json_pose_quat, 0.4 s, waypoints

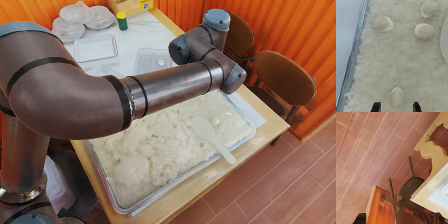R 377 -365 428, 48 -1 -88, -3 100 -3, 88. L 684 128 116, 0 0 -100, -93 37 -1, 45. Camera 128 13 795, 48 24 -84, 44 -90 0
{"right": {"position": [0.377, -0.365, 0.428], "rotation": [0.249, -0.019, 0.968, -0.010], "gripper": 0.088}, "left": {"position": [0.684, 0.128, 0.116], "rotation": [0.001, -0.561, 0.828, -0.003], "gripper": 0.045}}

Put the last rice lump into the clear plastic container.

{"left": {"position": [0.680, 0.123, 0.071], "rotation": [0.000, -0.561, 0.828, -0.001]}}
